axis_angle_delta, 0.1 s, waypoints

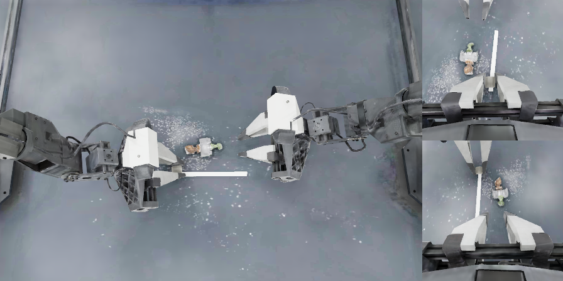R 47 -75 53, -1 80 -60, 100 1 0, 26. L 6 66 32, 8 -76 -65, -99 -11 1, 16. Camera -169 -9 788, 29 1 -96, 0 -100 -1

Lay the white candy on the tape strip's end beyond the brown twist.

right position: 0.0 0.0 0.0; rotation: 0.10 -0.89 -0.44 0.5; gripper: 2.7
left position: 0.0 1.2 -1.8; rotation: 0.98 0.06 -0.17 2.3; gripper: 1.0
